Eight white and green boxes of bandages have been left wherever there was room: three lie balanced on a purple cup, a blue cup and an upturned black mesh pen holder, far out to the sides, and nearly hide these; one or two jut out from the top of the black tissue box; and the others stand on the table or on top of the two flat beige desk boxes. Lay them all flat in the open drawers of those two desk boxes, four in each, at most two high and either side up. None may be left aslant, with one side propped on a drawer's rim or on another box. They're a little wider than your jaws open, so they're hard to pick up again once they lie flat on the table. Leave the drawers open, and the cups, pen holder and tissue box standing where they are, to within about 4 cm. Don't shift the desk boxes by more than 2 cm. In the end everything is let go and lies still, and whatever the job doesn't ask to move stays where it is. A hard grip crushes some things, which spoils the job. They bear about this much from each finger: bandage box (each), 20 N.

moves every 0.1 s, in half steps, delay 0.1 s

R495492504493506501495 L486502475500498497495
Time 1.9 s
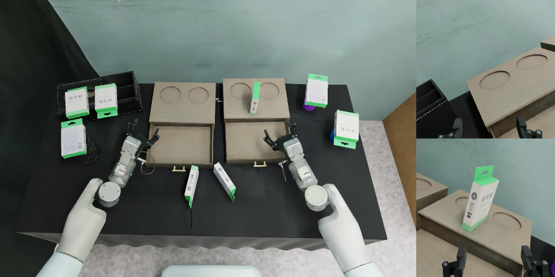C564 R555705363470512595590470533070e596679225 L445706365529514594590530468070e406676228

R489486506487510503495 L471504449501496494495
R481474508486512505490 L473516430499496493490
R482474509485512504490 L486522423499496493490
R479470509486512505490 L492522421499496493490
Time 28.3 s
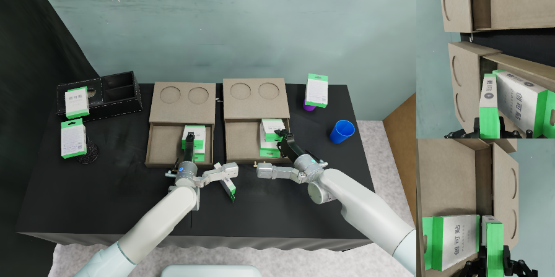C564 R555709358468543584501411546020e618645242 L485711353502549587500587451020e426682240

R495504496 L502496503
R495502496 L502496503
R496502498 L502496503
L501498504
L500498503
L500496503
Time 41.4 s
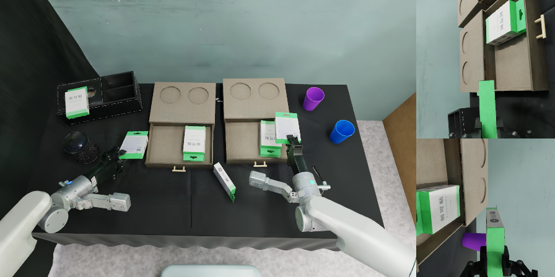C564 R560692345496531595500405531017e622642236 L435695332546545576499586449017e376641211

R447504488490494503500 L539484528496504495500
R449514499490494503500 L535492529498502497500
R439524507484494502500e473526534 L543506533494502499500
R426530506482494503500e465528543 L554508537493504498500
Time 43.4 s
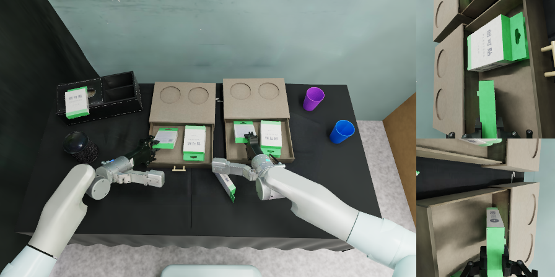C564 R530714356485557581500418558017e603652257 L456714349551553568498580439017e393665231

R496504501 L502494509
R497502500 L502494506
L502494506
L502494506
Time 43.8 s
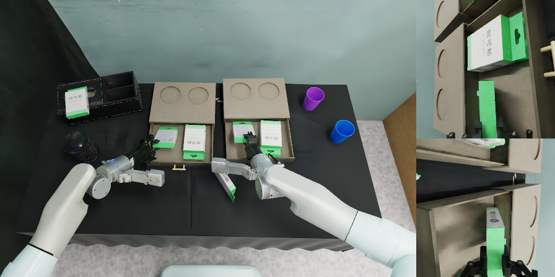C564 R530714356484557580500419558017e603653257 L456714350551553568498580440017e394666232

L502494506
L502494503
L502494503
L502494503
L500494503
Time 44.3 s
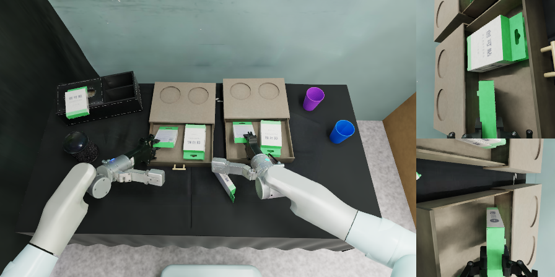C564 R530714356484557580500419558017e603653257 L456714350551553568497580440017e394666232

hold
hold
hold
R499498498500500500519 L500498500500500500520
R499498496500500500519 L499496498500500500520
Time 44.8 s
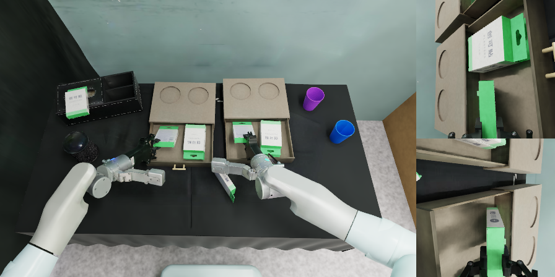C564 R529714356484557580500419558019e603653257 L456713350551553568497580440019e394665232

R499494493500500500516 L498494494500500500516
R503494490499500498505 L498494491500500500505
R505488484499502498506 L500494480499500498506
R506482478500502500505 L500496470
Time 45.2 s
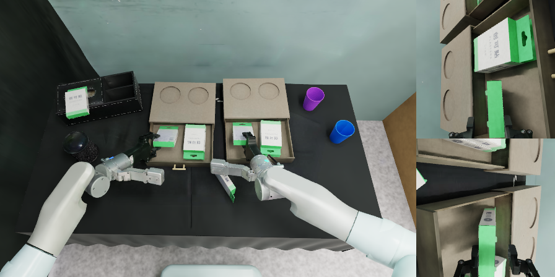C564 R529713354484558580500419558038e603652257 L456710350552551569498581441038e393665232

R503478475500500500509 L497494467496500501508
R505476474500500500507 L496492465497500502506
R504458476500500500506 L497474467498500501506
R504444476 L499458466
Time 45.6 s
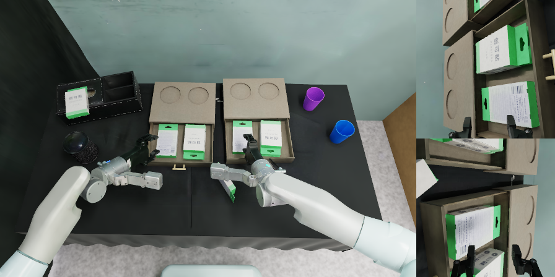C564 R529709349484558580500419559047e606650256 L456705345551552568498581441047e390662228

R503458490 L498474478
R503484500 L499500488
R506498501 L500516490
R506500501 L500514490
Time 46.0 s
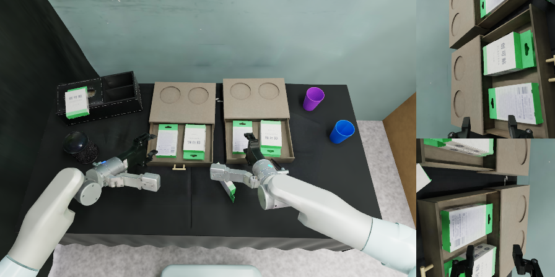C564 R529703347483558580500419559049e608648255 L456699343552551569498581441049e387659226

R506500501 L498514491
R506500501 L499508496
R504500499 L500506497
L500504497
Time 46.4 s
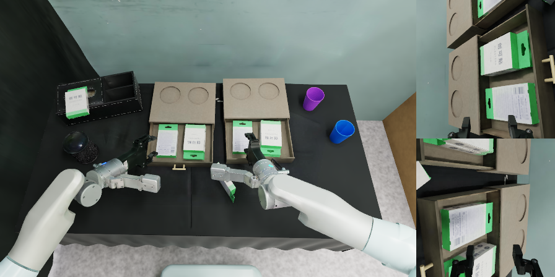C564 R529703347484558580500419559049e608648255 L456701342551552568498580440049e387659226

L499504498
hold
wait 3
R503494488500502510500 L486502505504492502500
R506490475499504518500 L473502511508484504500
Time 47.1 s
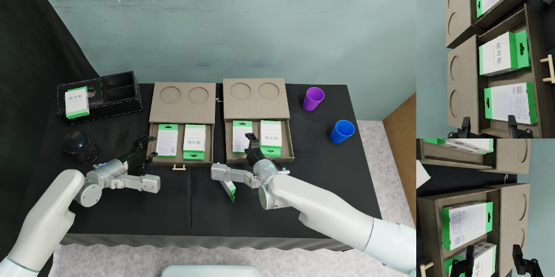C564 R529702347483558580501419559049e609648254 L455701342550552569498580441049e387660225

R507492459496506528500 L460502513512478506500
R506494449496508534500 L451502518516472508500
R507500444497508535500 L449504516515470509500
R506504442497508535500 L454504516515472509500
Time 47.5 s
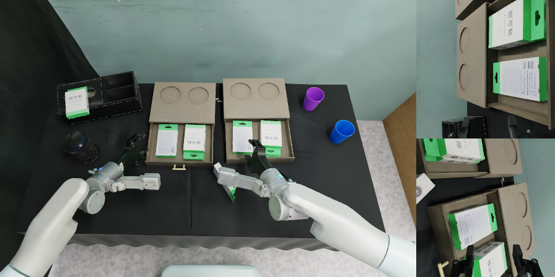C564 R530700339475554580521422559049e614650244 L445702346534547581503586449049e388661222

R507508441494508535500 L451502518516472508500
R506508442494508535500 L451506518516472508500
R506510442496508534500 L451508518516470508500
R503512442496508534500 L451508518515470506500
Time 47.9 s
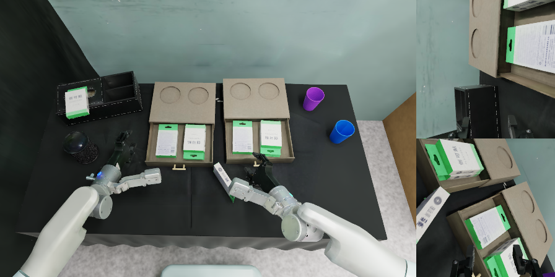C564 R531700328466548581544432559049e620650232 L434702350513538592506592461049e391665219

R503516442494508535500 L451508518513472507500
R501516443494508535500 L449508519515470509500
R501520443495508532500 L450504521516470508500
R499522443495508532500 L453498524518472507500
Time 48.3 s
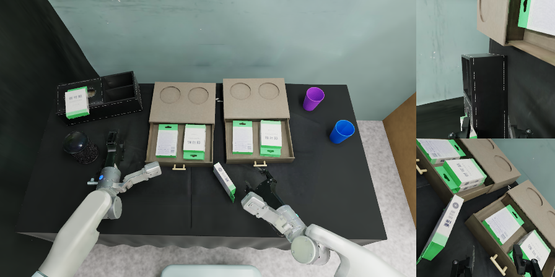C564 R531701317459540582563448557049e623648223 L423705353490528595507596472049e397671219

R496526442494508535500 L451492528519470508500
R497530444494506535500 L449494529519470508500
R497536447493506533500 L452494530518472507500
R495538448493508533500 L448494530518470507500
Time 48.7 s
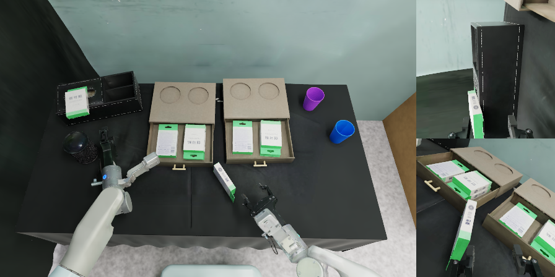C564 R530704307454530584577467554049e624648218 L412706357469515594505599486049e407678223

R488540451494508535500 L448490530519468508500
R484540457495508532500 L452490530516472508500
R489530473495504519500 L470490523511482504500
R485524491496502511500 L476488524508488501500
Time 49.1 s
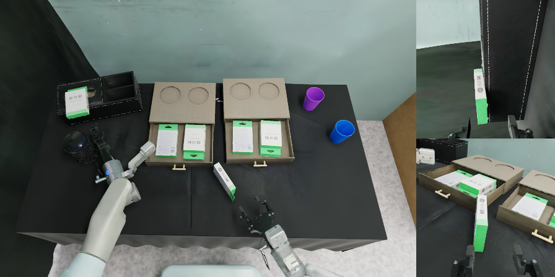C564 R529711299453522585585488550049e621653215 L402706361451503587501600497049e417682230

R484520502500502510500e481532492 L477488526507492502500
R482518503500502510500e481532492 L476486524507492502500
R487516503498502507500 L480486520506494501500
R490512503499502506500 L486486518504496499500
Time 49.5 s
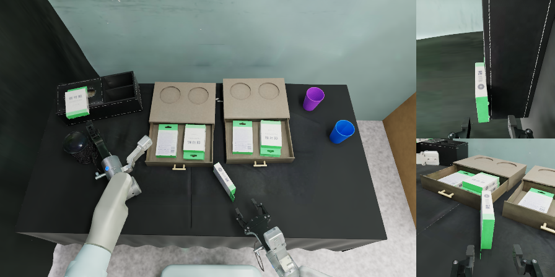C564 R526715299453520586587494549049e618658214 L398707364445500584499600500049e421682234

R491510505499500506500 L486486518506496501500
R490510503499500506500 L486486518506496501500
R491508505502502506500 L486486518504496499500
R490508503 L488484517506496501500
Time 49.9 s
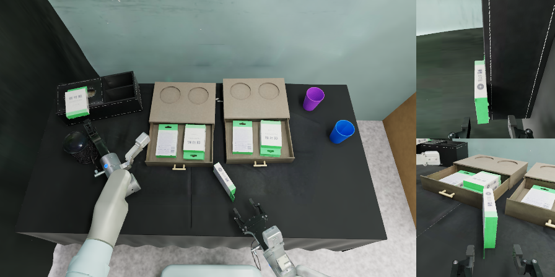C564 R525717299453519586587497549049e617661214 L395707366443498582498600501049e423682237

R494506499 L493486513
R496502498 L497488510
L499486508
L499484508
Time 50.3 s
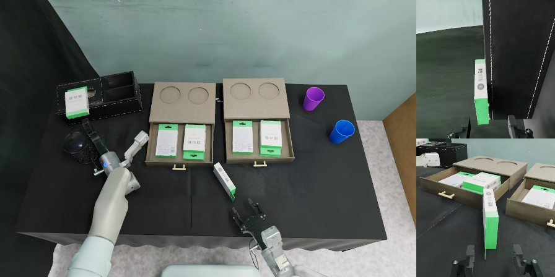C564 R524718300453518586588498548049e615662214 L394707367442497582498600502049e423682239

L499484508
L499484508
L499490506
L500494503
hold
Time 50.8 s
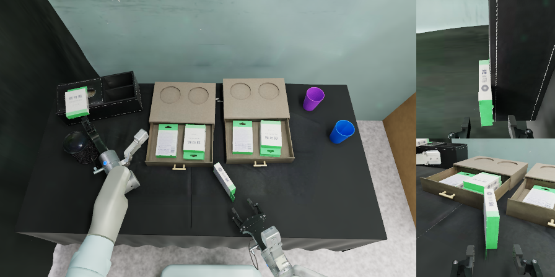C564 R524718300453518586588498548049e615663214 L394705368442496582498600503049e423681240

hold
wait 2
R487504525498500501500 L486498521499498498500
R472510552 L472496539498498497500
R466506564501502502495 L467494549499500498495
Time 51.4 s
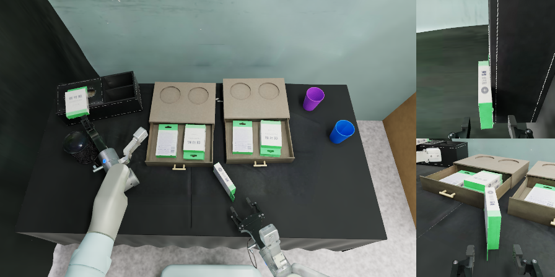C564 R522719302453519586587499549049e614664215 L392705370442497581499600503049e424680242

R469504565501502502495 L467496546500500500495
R477504548501500502490 L473498534500500500490
R485500537501500502490 L484496525500500500490
R492502519500500500490 L491498512500500500490
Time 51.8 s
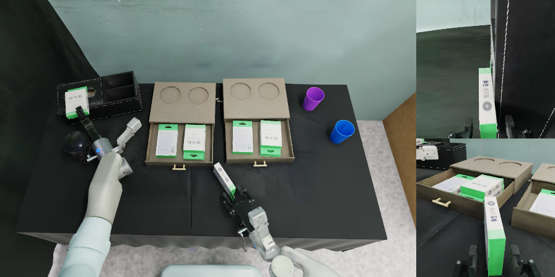C564 R516721312453518586588499548040e608670220 L387704378442498581499600502041e424677250

R496498511500500500490 L496500505500500500490
R499500506500500500490 L497502502500500500490
R499500506500500500490 L498500501500500500490
R501498504500500500490 L501500502500500500490
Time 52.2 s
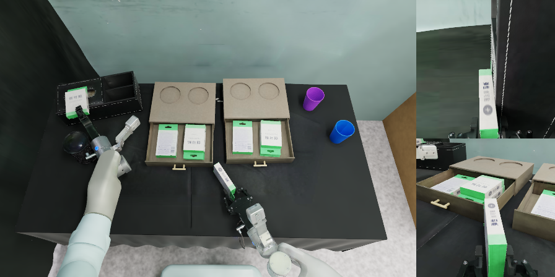C564 R515721314453518586588499548026e607671221 L386704380442498581499600502026e425676252

R501498504500500500490 L501500502500500500490
R501490504500500500490 L500492500500500500490
R501480504500500500490 L500484500500500500491
R503462508500500500495 L503466498500500500492
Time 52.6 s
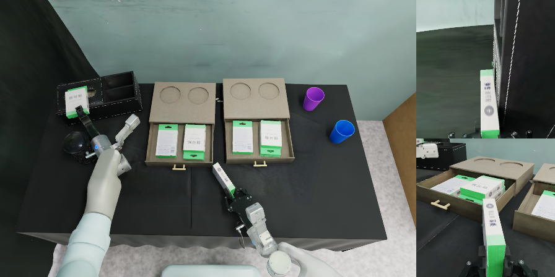C564 R515720314452518586587500548020e607671221 L386702380442498581500600503017e424676252

R506450511500502500495 L507462492498500501495
R509444518503502500495 L516460488498502501495
R510448523503500500505 L522464486498502501505
R509468518 L514484489
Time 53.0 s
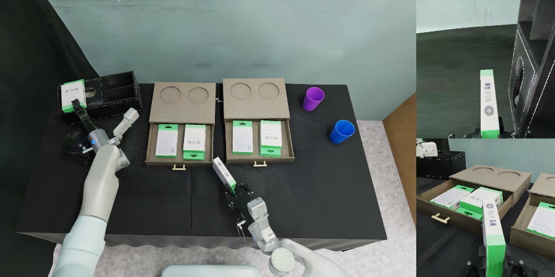C564 R515711316453518586588500548020e610668222 L388692380441498581500600503017e421676250

R503486508 L505504494
L499514493
L499514493
L499514493
L499512493
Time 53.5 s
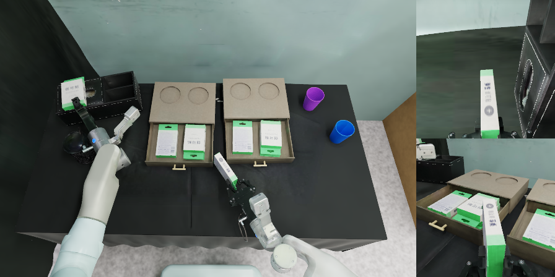C564 R516708318453517586588499548020e611667222 L389690380442497581500600503017e420676248

L499508496
L500504497
hold
hold
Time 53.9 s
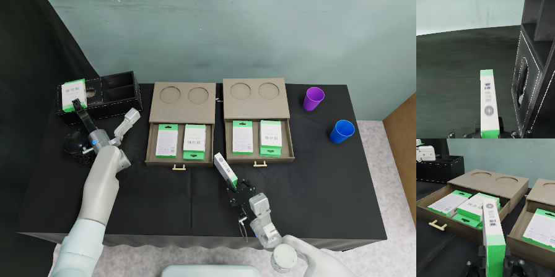C564 R516708318453518586588499548020e611667222 L389691379442498581500600503017e420676248

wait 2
R501490504493504508500 L515500491496502501500
R501482507489510516500 L532500483493502501500
R503474513487514523500 L549498475492506499500
R502476516484516528500 L560498469488508497500
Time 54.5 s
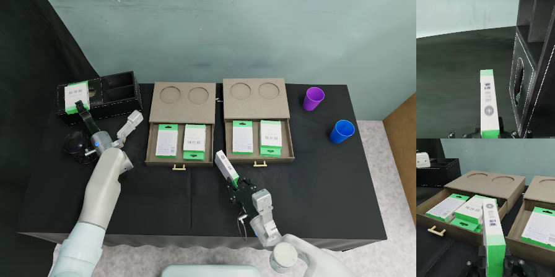C564 R517706319456519587590509544020e611667222 L393691376443501582500600499017e418677245

R504472522485518529500 L563498467488508497500
R506476524484518528500 L565496470489508499500
R507480525484516528500 L562498469487508500500
R508480527485516529500 L562498469489508499500
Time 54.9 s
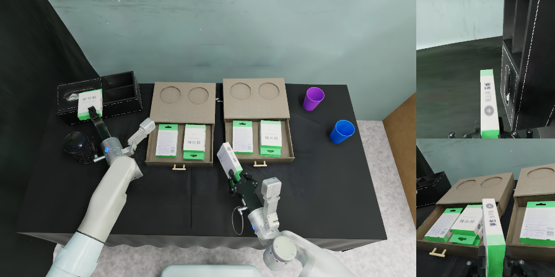C564 R518702324462522590590532530020e609669222 L405691370447510584501599489017e414677240

R510482530485518529500 L564498471489508499500e496504485
R509484531484518528500 L565500470487508500500e502506486
R509486531484518528500 L565502470488508497500
R509486531485518529500 L566500471488508497500
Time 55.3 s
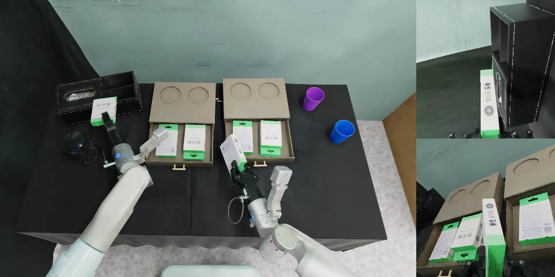C564 R521700329469527591584552513020e606672223 L418692363451518585501598480017e412677238

R510488533485518529500 L565498473489508499500
R511492534484518528500 L565490480490508497500e514508499
R513494536484518528500 L565486483490508497500e526514498
R513496536484518528500 L567500476488508494500
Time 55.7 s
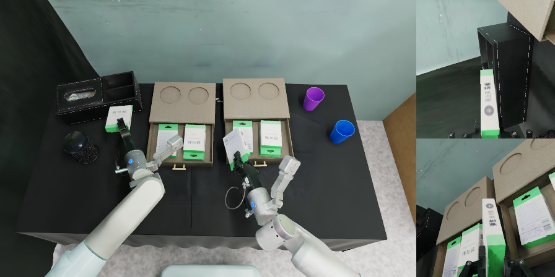C564 R523699335474533591572569495020e602675224 L430692357455526586500596471017e412677238

R513498536484518528500 L568508473488508497500
R511500534484518528500 L568502477489508499500
R511504534484520528500e462524507 L569496484489508499500e549522495
R511506534484520528500e459522506 L569494487489508496500e562532485
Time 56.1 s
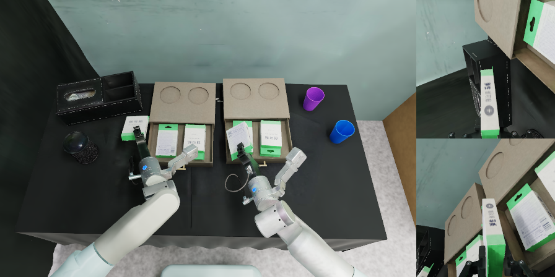C564 R525699342478540589555581478020e596678226 L443694352460535585499592461017e416679239

R510510533483518531500 L567518479485506494500
R512512531482518529500 L565522480486506495500
R512514531484518528500 L563532489488508497500e559520485
R508514529484518528500 L556538500489508499500e567522479
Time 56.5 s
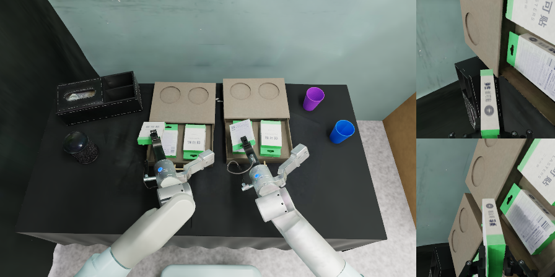C564 R527702348480547586533586461020e589682228 L457697348465544583499588453017e426683237

R505516526484518525500 L532554503490502497500
R503514523487514523500 L514550512
R502512519489510519500 L505542514
R503506510495508509500 L502522509e521504494
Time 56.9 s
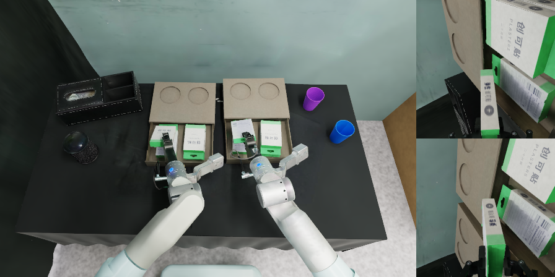C564 R528705352481552583515585450020e583684231 L463705349468548582498586449017e434685235

R502510509496506508500 L501504504e517504492
R500520510493504508500
R501520512495504506500
R499514511496504505500
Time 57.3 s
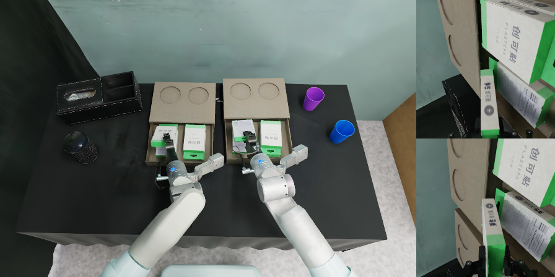C564 R529708355481554582507584446020e580685232 L463708350467548582498586449017e436686234

R499514508496504505500
R499512508498504507500
R499512508496504508500
R499512506496504505500
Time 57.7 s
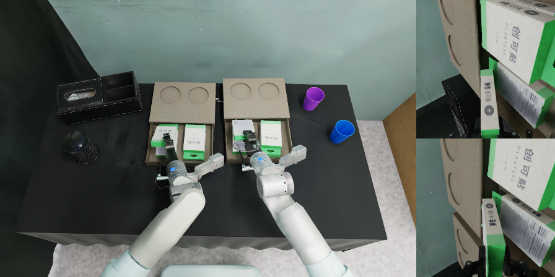C564 R529711357481555581502583444020e579685233 L463708350467548581498586449017e436686234

R499506506
hold
hold
hold
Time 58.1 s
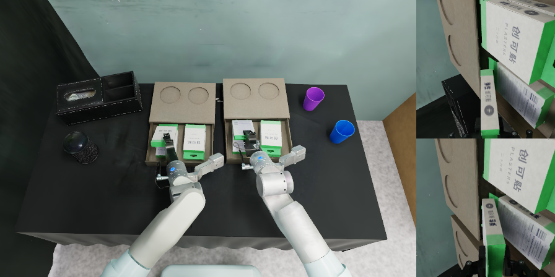C564 R529712357481556581500582443020e578685233 L463708350467548581498586449017e436686234

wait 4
R500498497500500500516 L499500498500500500520
R499498496500500500516 L500498497500500500520
R500494487500500500514 L501494492500500500515
R501492479497500500505 L500492487
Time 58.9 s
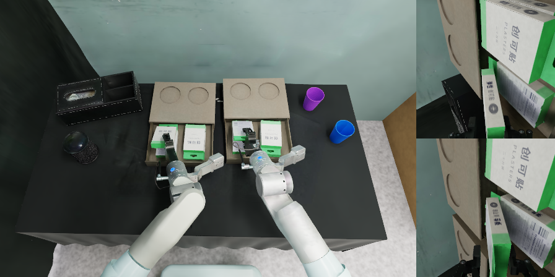C564 R529711357481555581500583444034e578685233 L463707350467548581498586449035e436686234

R503484465497500500506 L499486476499500498506
R501478456 L500482467499500498505
R499474450500498500509 L503478465500502500509e504508466
R500472447500498500507 L502478463500502500507e508508461
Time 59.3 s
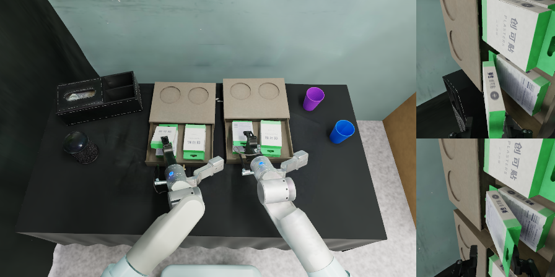C564 R529707350481556581499582443042e580685229 L463704345467548581498586449042e435687231

R503460458499500498506 L501466466499500498506
R501450469 L501448472
R499428476 L503428478
R498418478 L503418478e541506484
